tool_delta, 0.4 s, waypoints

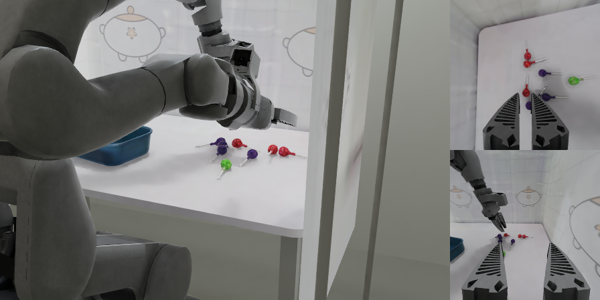R 80 288 1008, 32 38 87, 94 1 -35, 119. L 28 380 1292, 24 97 7, -43 17 -88, 31. Camera 454, 0 33 94, 100 0 0

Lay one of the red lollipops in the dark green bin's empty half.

R500500500500500500499 L495503553500499500501
